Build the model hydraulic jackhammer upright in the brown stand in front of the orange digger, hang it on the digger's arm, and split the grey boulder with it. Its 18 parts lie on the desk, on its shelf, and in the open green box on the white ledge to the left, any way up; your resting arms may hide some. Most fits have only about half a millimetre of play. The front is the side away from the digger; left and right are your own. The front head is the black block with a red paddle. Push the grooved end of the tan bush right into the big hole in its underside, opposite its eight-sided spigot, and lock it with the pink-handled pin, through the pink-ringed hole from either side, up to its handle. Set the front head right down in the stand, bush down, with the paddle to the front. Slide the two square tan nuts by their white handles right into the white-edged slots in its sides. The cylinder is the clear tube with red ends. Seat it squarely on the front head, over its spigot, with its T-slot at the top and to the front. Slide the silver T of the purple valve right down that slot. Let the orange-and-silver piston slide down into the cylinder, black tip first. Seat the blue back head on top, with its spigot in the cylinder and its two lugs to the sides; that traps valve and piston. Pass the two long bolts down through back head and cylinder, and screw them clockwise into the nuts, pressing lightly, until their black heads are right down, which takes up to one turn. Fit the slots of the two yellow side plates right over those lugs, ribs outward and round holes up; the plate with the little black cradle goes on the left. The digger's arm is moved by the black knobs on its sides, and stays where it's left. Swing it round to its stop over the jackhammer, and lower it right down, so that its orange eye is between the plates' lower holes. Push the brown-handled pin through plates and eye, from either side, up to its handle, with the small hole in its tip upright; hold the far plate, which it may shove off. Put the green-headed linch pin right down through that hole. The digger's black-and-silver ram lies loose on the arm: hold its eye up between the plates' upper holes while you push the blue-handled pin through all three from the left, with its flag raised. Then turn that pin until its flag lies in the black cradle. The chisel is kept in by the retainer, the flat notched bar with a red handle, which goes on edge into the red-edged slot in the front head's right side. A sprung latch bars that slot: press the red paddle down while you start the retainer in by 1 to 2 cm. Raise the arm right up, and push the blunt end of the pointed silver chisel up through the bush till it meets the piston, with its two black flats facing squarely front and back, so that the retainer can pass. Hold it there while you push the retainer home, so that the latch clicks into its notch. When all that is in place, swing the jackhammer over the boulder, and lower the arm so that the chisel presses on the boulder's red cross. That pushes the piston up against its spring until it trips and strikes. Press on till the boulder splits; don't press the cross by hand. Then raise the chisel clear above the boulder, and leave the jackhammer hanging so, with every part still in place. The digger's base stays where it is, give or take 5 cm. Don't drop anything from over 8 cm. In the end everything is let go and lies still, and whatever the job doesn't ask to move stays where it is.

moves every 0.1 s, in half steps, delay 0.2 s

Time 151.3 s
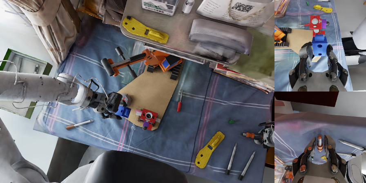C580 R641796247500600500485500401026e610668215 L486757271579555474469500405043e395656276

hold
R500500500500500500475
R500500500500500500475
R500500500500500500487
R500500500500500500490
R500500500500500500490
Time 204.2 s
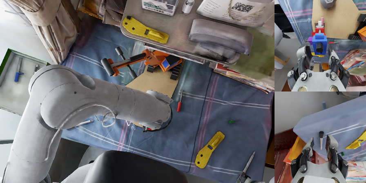C580 R617790199503600506415500553040e603654224 L512752269499600501532499595055e460629269

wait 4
R497510505502500498492
R497520507502502498492
R495522507500502500495
R497518505
R498514502
R500514500
R500514500
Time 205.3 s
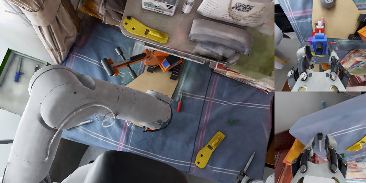C580 R617794201504600506415500553033e604657224 L512752269499600501532499595055e460629269

R500516500
R500512498
R500506498
hold
hold
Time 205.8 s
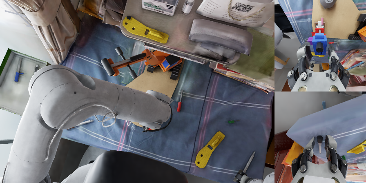C580 R616797201504600506415500553033e604660224 L512752269499600501532499595055e460629269

hold
R500500500500500500468
R500500500500500500468
R500500500500500500480
R500500500500500500483
R500500500500500500483
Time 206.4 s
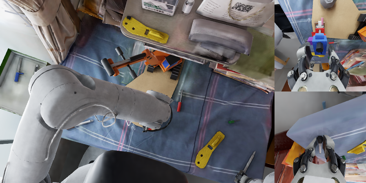C580 R616797201504600506416500554018e604660224 L512752269499600501532499595055e460629269

R500500500500500500483
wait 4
L500474500
L500450500
L502436502
L502434500
R500470500 L502460500502454498500
R500440500 L504486501502410498500
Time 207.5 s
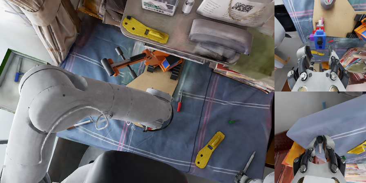C580 R616797201504600506416500554018e604659224 L511743269499600501531500595055e457624268

R484430511495504507490 L498500498500410500500
R470436522492506512490 L499500496500422500500
R467442529492506512490 L501500496500432500500
R463446530491508514490 L501500496498436500500
R458448533491508516490 L502500498500434498500
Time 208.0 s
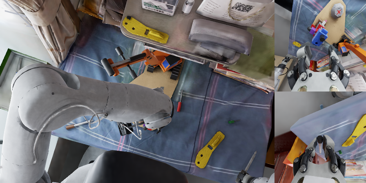C580 R612784203498600502417498556018e599647226 L511740269499600502464498593055e454623268

R457450537491508516490e458450513 L504500497500434498500
R471466526494504509490e470470512 L501502494498460500500
R471466526494504509490 L501502496498458500500
R458458527491508516490 L502500498500440498500
R455452538491508518490 L503500495500434498500e498504502
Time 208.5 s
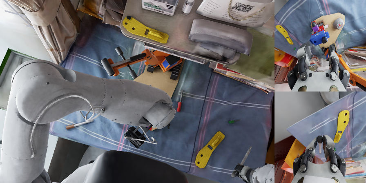C580 R602773210486599494422493562018e591636228 L511740268498600501422498562055e452626272

R471468526496506511490 L503502493498460498500e517480482
R473468528496506509490 L499500506504460501500
R460458526491510516490 L497500507502440502500
R453452538491510518490 L498500500500434500500e526470468
R473468528496506511490 L500500502502460500500e533462461
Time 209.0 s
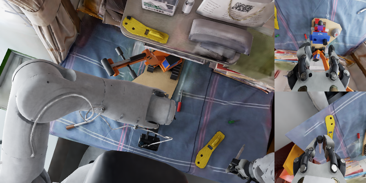C580 R592764215472595487429488569018e587628227 L511740268499600500401499517055e452626271

R471468528496506511490 L496498513507460503500
R459460529493510516490e485482497 L497500505502440502500
R453454538494510520490 L497498507502434502500
R474470524496506511490 L497498507502460502500
R473470526496508511490 L499498506502458502500
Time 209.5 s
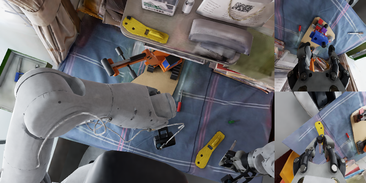C580 R582754222457589484437483576018e584623225 L512740266499600499406498465055e458620264

R459460529491512518490 L500500502502440500500
R452454536492512520490 L499500506504432499500
R474472524498506511490 L497500505502460502500e495504507
R472472522498506511490 L496500503500462502500e491508514
R458462527493512518490 L505500493498442498500
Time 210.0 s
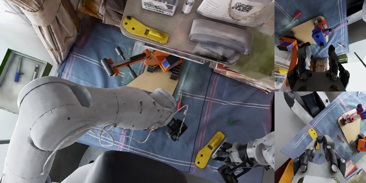C580 R572745229444581483447480583018e583621223 L512740268499600500433499425055e461617260

R452454534492514520490 L501500496500432498500
R472472522496506511490 L500500500502460500500
R472472522496506513490 L498500500500460502500e487510517
R461460528493512518490 L500500500500440500500e484514522
R452454536494514520490 L503502495500432498500
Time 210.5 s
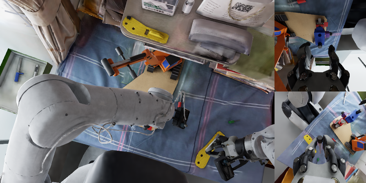C580 R563736234432572484457479588018e582619221 L512740268498600500473500404055e460618261

R472472522496506511490 L501502494500462498500
R471472520496506511490 L501502494498462498500
R458462527493510518490 L503500495498440498500
R449454533492512522490 L504500497500430500500
R471472520496508511490 L504500497500460498500e486514519
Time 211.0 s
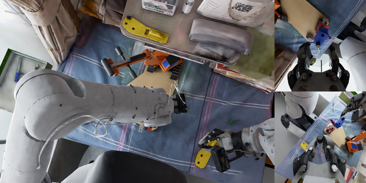C580 R554727241421561487469479593018e583618220 L512740268498600500523500403055e458620264

R471472520496508511490e517500482 L504500497500462498500e482518522
R460462526491512518490e524502479 L503502493500442498500
R449452533492512522490 L505502493500432498500
R469470520496506513490 L503502495498460498500
R469470520496506513490e519504482 L503500495498460498500
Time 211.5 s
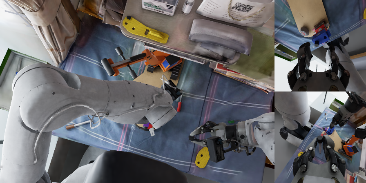C580 R544718248412547492481482597018e586619218 L513740269499600501568501427055e454623268

R458462527493512518490e526506478 L504500497500440498500
R449452533494514522490 L504500497500432498500
R469470517496508511490 L501502494498462498500e508490490
R467478519495506513490e521514492 L477500478500492500500e509462472
R453476530492512520490e528526496 L449496471
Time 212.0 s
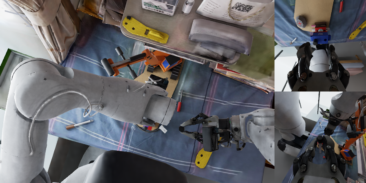C580 R534709254406534498493485599018e589620216 L513740268500600499594500467055e450627273

R451474532492512522490 L444498464
R449496529490510520490 L445498462e489460474
R445514531488512523490 L443496459500500502500e493454465
R448522527490510520490e519558535 L442496467
R465530517493506514490e520554527 L441504479502498500500
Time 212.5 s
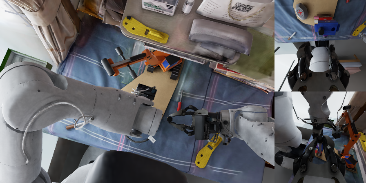C580 R523705262402518506505492600018e593626218 L502740260499600500595501469055e448619268

R478530513496506509490 L437510490
R484532509495504507490 L440512494e471488498
R491518504 L456514505498496500472e480494500
R496506501 L469514517500496500472
L477512517500496498482
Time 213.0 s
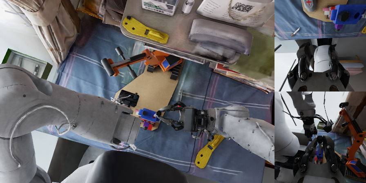C580 R516711266401508511511498599018e595637225 L488741256499600501595501470051e442614265

L480510510
Re509504492 L484510509
Re511504492 L487508507
L489508504498498498500
L489508504
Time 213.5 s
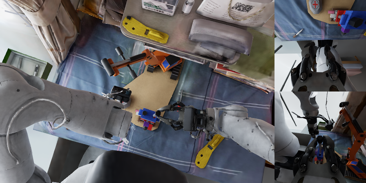C580 R516711266401508511511499599018e596638225 L482744260499600501596501472028e438614266

L489508504
L493506504
L496504501
hold
hold
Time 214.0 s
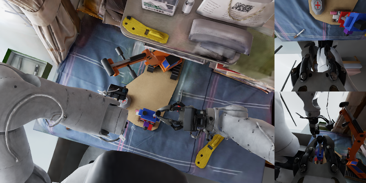C580 R516711266401508511511499599018e596638225 L480745262500600500596500473028e437615267

hold
R500512498499500496490
R499522496496500493490
R499520496497500495490
R500516498
R500514500
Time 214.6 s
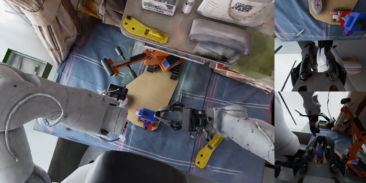C580 R516714266401511511511499599018e596638225 L480745262500600500596500473028e437615267

R500514500
R500512500
R500512500
R500512500
R500512500
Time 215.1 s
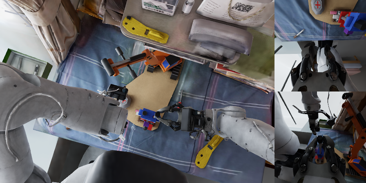C580 R516717266401511511511500599018e596640226 L480745261500600500596500473028e436615267

R500512500
R500512500
R498512500
R498512500
R500508498
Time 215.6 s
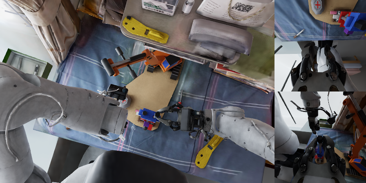C580 R516720266401511511511500599018e596643228 L480745261500600500596500473028e436615267

hold
hold
hold
R500516500
R500532500
R500540500
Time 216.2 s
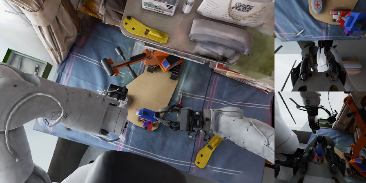C580 R516722266401511511511500599018e596644229 L480745261500600500596500473028e436615267

R498540500
R498542500
R498542498
R500540498
R500536500
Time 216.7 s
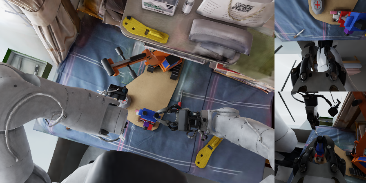C580 R516731266401511511511500599018e595652232 L480745261500600500596500473028e436615267

R498524500
R498520500
R498518500e506520499
R498518500e507520496
R500514500
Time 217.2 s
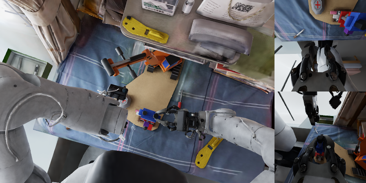C580 R516738266401511511511500599018e594658234 L480745261500600500596500473028e436615267

R500512500
R500514500
R500514500
R500510500
R498504500
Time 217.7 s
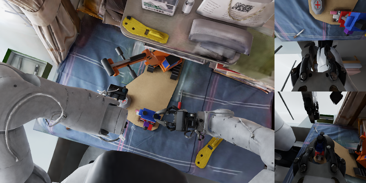C580 R516742266401511511511500599018e595661234 L480745261500600500596500473028e436615267

hold
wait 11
R500504500500500498514
R500504500500500498513
R502502498500500500511
R502504498
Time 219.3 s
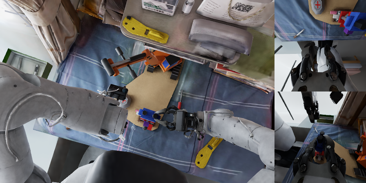C580 R516742266401511511511499599023e595662235 L480745261500600500596500473028e436615267

R502504498
R502504500
R502504500
R502504500
R502504500
R502504500
R502504500
R502504500
R502504500
R502504500
R502504500
R502504500
R502504500
R502504500
R502504500
R502504500
R524502495 L527488491
R545500493499500496500 L552476483
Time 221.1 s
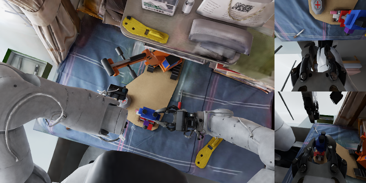C580 R516742266401510511511499599029e595662234 L480745261500600500596500473028e437615267

R552498496 L560472484
R554506495506496489500 L560472486
R561518488509492482500e520484476 L564470483
R557518489508492480500e520484476 L562472483
R553518489508494480500 L562472485
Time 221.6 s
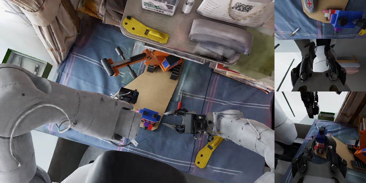C580 R526744263402516508507497600030e597660232 L491740257500600499597500474028e443614265

R555520487510492478500 L566470485
R551520488510492478500 L560472486
R551522488510490478500 L561484508e542494473
R556524485509488476500 L563494530e547502478
R549520488508492478500 L552498536
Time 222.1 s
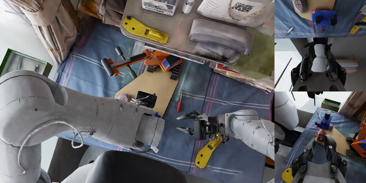C580 R539750259406535502498489599030e600655228 L506734254500600499596500473028e451613261

R547518489508492478500 L537508543
R550522484510490478500 L531518555
R546520487508490480500 L529520555
R550522484509490476500 L516512529
R560528482513488471500 L504504507e511498492
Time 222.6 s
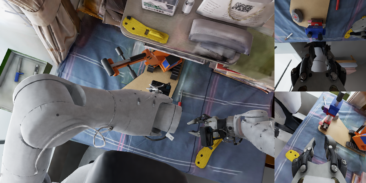C580 R551756255415553497486483597030e600650227 L517735264500600500596500473028e459617261

R542516485506492480500 Le508492488
R540518486506490480500
R550528484511486471500
R555532481512486467500
R549530480512486467500
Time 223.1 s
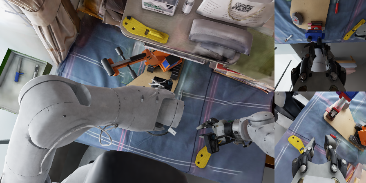C580 R564763251430571494472479594030e599646226 L518736266500600500596500473028e461618260

R543532481512484467500
R539530482512484467500
R533530483512486469500
R531530483512486469500
R529532484512484467500
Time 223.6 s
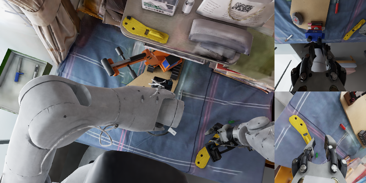C580 R576772247455589496453480586030e595641228 L518736266500600500596500473028e461618260

R527532482512484467500
R525532481510484469500
R524534479510486469500e466512533
R521532482508486470500e466518535
R516526480505488474500
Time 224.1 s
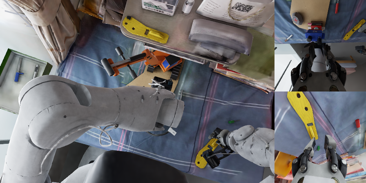C580 R585781245484599504437487577030e589640233 L518736266500600500596500473028e461618260

R511522485504490481500
R504512491502494491500
R502510491503496493505
R507510494504496489505
R504512491502494489500
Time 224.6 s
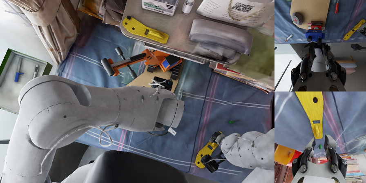C580 R589786242502600509429495570030e584644239 L518736266500600500596500473028e461618260

R505512493502494491500
R507512493504494491500
R504512491504496489500
R500506492
R497502495
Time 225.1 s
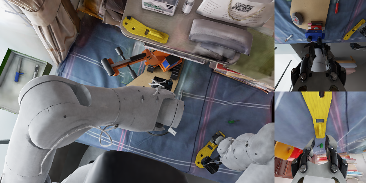C580 R591789242511598514426499567034e582648241 L518736266500600500596500473028e461618260

hold
hold
L500510500
L500518502
L500520502
L500512500
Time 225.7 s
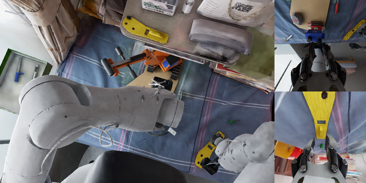C580 R591789241513598514425500567034e582649242 L518737267500600500596500473028e461618260

L500512500
L500514500
L498518500
L498518502
L500512502
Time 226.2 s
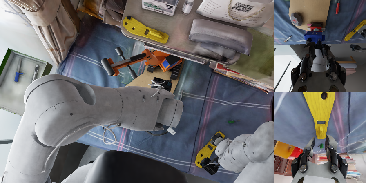C580 R591789241513598514425501567034e582649242 L518740267500600500596500473028e463620261

L500504500
hold
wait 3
L500500500500498500495
L500502500500498500495
L500502500500500500494
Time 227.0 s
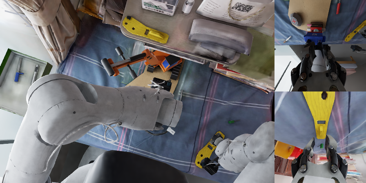C580 R591789241513598514425501567034e582649242 L518742267500600500596500473028e463621262

L500500498500500500494
L500500498500500500494
L500500500500500500494
L502500500500500500494
L502500500500500500494
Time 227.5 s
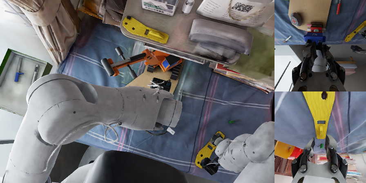C580 R591789241513598514425501567034e582649242 L518742267500600500597500474018e463621262

L502500500500500500495
L502500500500500500495
L502504500500500500507
L502506500
L500510500
L500510500
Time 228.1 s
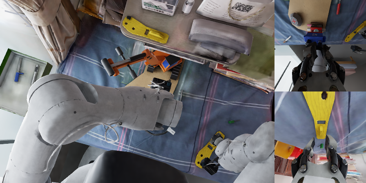C580 R591789241513598514425501567034e582649242 L518743267500600500596500474018e463622262

L500510500e495512513
L500510500e495514515
L500506498
L500502500
hold
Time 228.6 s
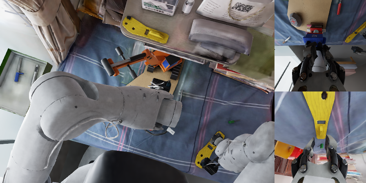C580 R591789241513598514425501567034e582649242 L518745267500600500597500474018e463624264

hold
L500502500498544498508
L500502500498590498500
L500502498498604500500
L496502499500604502500e502502502
L496500501502604502500e495506507
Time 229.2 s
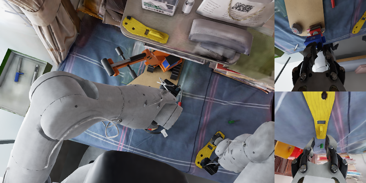C580 R591789241513598514425501567034e582649242 L519745267501600499577498436018e463624264

L499502496500602500500
L499502496498602500500
L496500499500604502500e497504505
L496500501500604502500e491510514
L501502496498602500500
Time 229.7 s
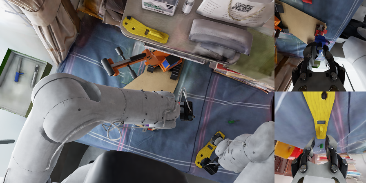C580 R591789241513598514425501567034e582649242 L518745266500600500490500400018e464624263

L501502496498602500500
L499502496498602500500
L499502496498602500500e476524531
L499502496498602500500e469530537
L500502492496604499500
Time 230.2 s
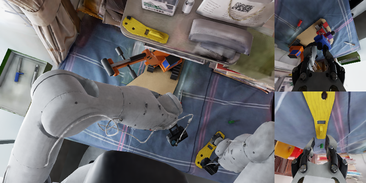C580 R591789241513598514425501567034e582649242 L517746267499600501412500452018e462626266

L500502490496608501500
L498502492498616500500
L497502495498626502500e521472473
L491502498501638504500e532458459
L478500504506644507500e532458459
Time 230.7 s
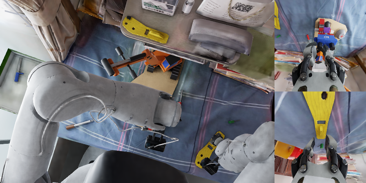C580 R591789241513598514425501567034e582649242 L518746266502600500405502530018e458632272

L475500507506638509500e522470469
L481500506506624507500
L491502504503608504500
L494502501500604502500
L495502503500552502500e494506509
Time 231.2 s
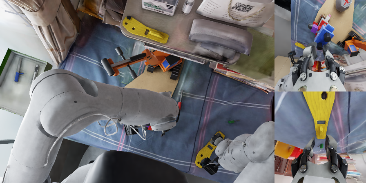C580 R591789241513598514425501567034e582649242 L518746267501600500487500599018e462626266

L496500503500498502508e486514519
L500500498500488500500
hold
hold
hold
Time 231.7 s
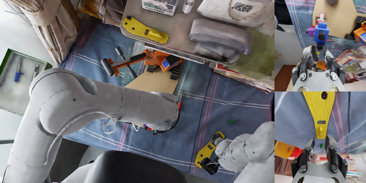C580 R591789241513598514425501567034e582649242 L517746267500600501516499599019e462626266

hold
L500500498498500500514
L500500500500500500509
L500502500500500500505
hold
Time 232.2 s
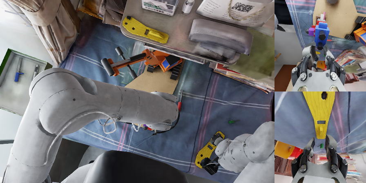C580 R591789241513598514425501567034e582649242 L517746267500600501516499599026e462626266

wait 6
L500474502
L500448502
L503456504502456498500
L502482502502412500500
L498498498500398502500e484518522
